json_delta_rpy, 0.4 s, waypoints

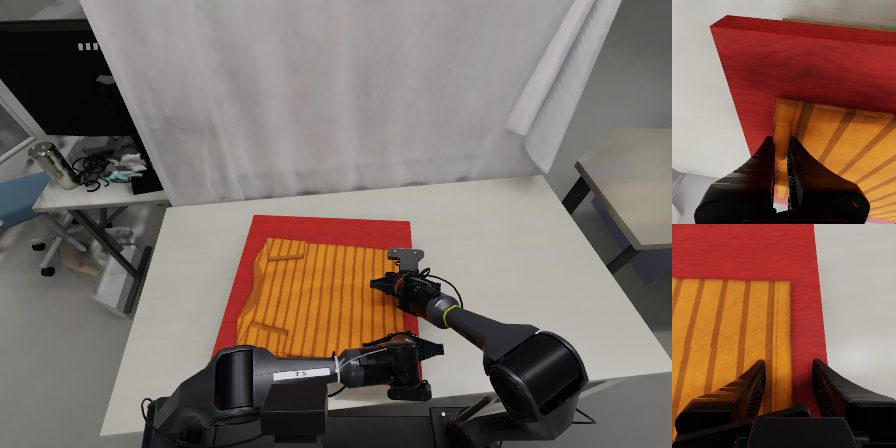R 329 -202 116, 59 -6 -80, -9 -100 1, 41. L 165 -184 120, 45 -19 -87, 9 98 -17, 12. Camera -100 -50 889, 63 1 -78, -1 -100 -3

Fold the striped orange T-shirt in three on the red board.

{"right": {"position": {"x": 6.0, "y": 2.1, "z": 17.3}, "rotation": {"roll": 0.7, "pitch": -2.7, "yaw": 0.3}, "grip": 0.42}, "left": {"position": {"x": -0.1, "y": -0.1, "z": 0.0}, "grip": 0.00}}
